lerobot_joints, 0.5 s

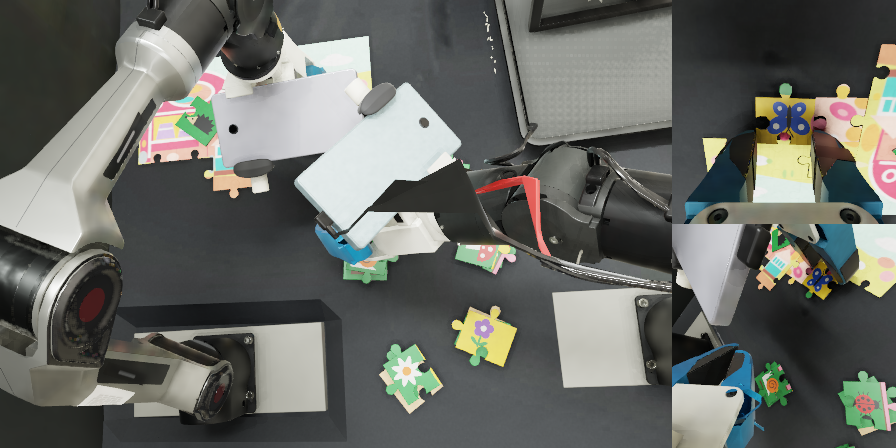R joints 64 74 -39 26 18 140, 140 87 91, 22 64 -73, 65 -66 -39, 0. L joints -23 100 -73 1 67 -69, 313 122 22, 6 -3 -100, 0 100 -3, 49. Camera 1 0 703, 23 14 -96, -9 -98 -16
{"right_j1.pos": 64.0, "right_j2.pos": 73.6, "right_j3.pos": -39.4, "right_j4.pos": 25.8, "right_j5.pos": 18.4, "right_j6.pos": 140.0, "right_grip.pos": 0, "left_j1.pos": -23.2, "left_j2.pos": 99.8, "left_j3.pos": -72.6, "left_j4.pos": 1.3, "left_j5.pos": 67.5, "left_j6.pos": -69.0, "left_grip.pos": 37}

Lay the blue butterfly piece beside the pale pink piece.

{"right_j1.pos": 64.0, "right_j2.pos": 73.6, "right_j3.pos": -39.4, "right_j4.pos": 25.8, "right_j5.pos": 18.4, "right_j6.pos": 140.0, "right_grip.pos": 0, "left_j1.pos": -22.8, "left_j2.pos": 100.1, "left_j3.pos": -72.9, "left_j4.pos": 0.8, "left_j5.pos": 67.7, "left_j6.pos": -68.4, "left_grip.pos": 48}
